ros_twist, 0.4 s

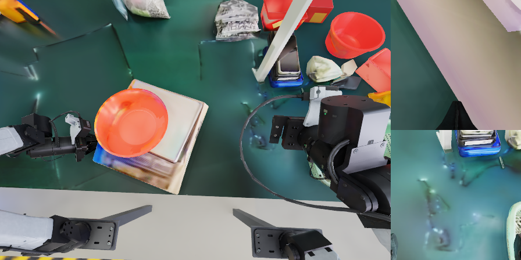R 310 -275 206, 68 -9 -73, -5 -100 8, 98. L 290 301 14, 30 -75 -59, -78 -55 31, 0. Camera 141 -40 617, 32 3 -95, 4 -100 -2

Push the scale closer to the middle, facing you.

right_twist: {linear: {x: 0.000, y: 0.000, z: 0.000}, angular: {x: 0.00, y: 0.00, z: 0.00}}
right_gripper: {position: 0.098}
left_twist: {linear: {x: -0.012, y: -0.019, z: 0.018}, angular: {x: -0.20, y: -0.02, z: -0.01}}
left_gripper: {position: 0.000}
